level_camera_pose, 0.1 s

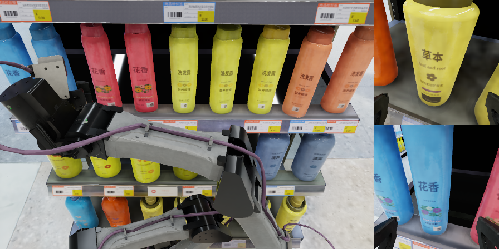R -267 407 495, -30 19 93, 95 2 30, 74. L -92 1010 456, -29 28 91, 94 -8 33, 89. Camera 810, 1 72 69, 100 -1 0
R433602374470519593595502530074 L477753364471528591594492533089

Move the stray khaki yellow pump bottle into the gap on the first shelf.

R432606373470523592595497532075 L472755361466534588594507534090
